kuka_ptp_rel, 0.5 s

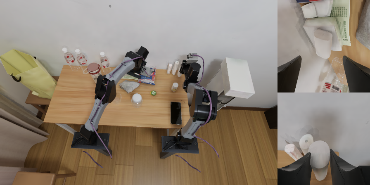R joints -6 101 53 37 -8 0, 509 -313 149, 98 3 -20, 3 -100 -2, 28. L joints -33 138 132 -65 -12 78, 486 49 107, 38 0 -93, -88 31 -36, 74. Camera -171 -13 977, 47 1 -88, 4 -100 1

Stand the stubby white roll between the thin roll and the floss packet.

R: PTP_REL {A1 -0.25, A2 3.65, A3 3.12, A4 0.57, A5 0.91, A6 -0.25}
R: GRIP(0.0)
L: PTP_REL {A1 1.56, A2 3.93, A3 2.89, A4 0.07, A5 1.01, A6 1.18}
L: GRIP(56.2)
